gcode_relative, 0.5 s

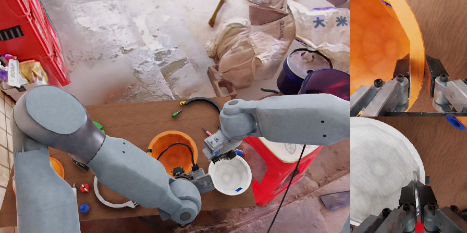R 395 -158 541, 0 0 -100, 88 47 0, 4. L 350 -10 524, 48 -5 -87, -85 -29 -45, 15. Camera 103 31 1381, 50 -4 -87, -8 -100 0

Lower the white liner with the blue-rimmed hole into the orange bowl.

T1 G91 G1 X0.4 Y0.6 Z-0.4 A0.0 B0.0 C0.0 S0.0
T2 G91 G1 X-0.3 Y-0.3 Z-0.4 A-0.1 B0.1 C0.1 S33.6
